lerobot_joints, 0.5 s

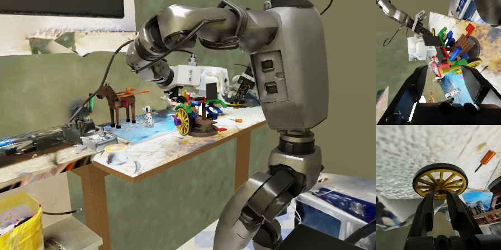R joints -69 -85 90 -5 -83 -29 -8, 255 -216 55, 31 29 -91, -38 91 16, 18. L joints -55 95 -68 0 31 -63 19, 207 123 149, 13 -88 -45, -24 42 -88, 56. Camera -363 749 302, 64 -71 -29, -74 -67 0
{"right_j1.pos": -68.9, "right_j2.pos": -85.3, "right_j3.pos": 90.1, "right_j4.pos": -5.0, "right_j5.pos": -82.9, "right_j6.pos": -28.9, "right_j7.pos": -7.5, "right_grip.pos": 22, "left_j1.pos": -55.2, "left_j2.pos": 95.4, "left_j3.pos": -68.1, "left_j4.pos": 0.5, "left_j5.pos": 31.4, "left_j6.pos": -63.0, "left_j7.pos": 19.4, "left_grip.pos": 69}

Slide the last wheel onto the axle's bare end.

{"right_j1.pos": -67.1, "right_j2.pos": -90.8, "right_j3.pos": 89.8, "right_j4.pos": -10.4, "right_j5.pos": -71.4, "right_j6.pos": -29.9, "right_j7.pos": -7.4, "right_grip.pos": 0, "left_j1.pos": -60.0, "left_j2.pos": 97.8, "left_j3.pos": -72.3, "left_j4.pos": -8.3, "left_j5.pos": 7.0, "left_j6.pos": -53.9, "left_j7.pos": -7.2, "left_grip.pos": 70}
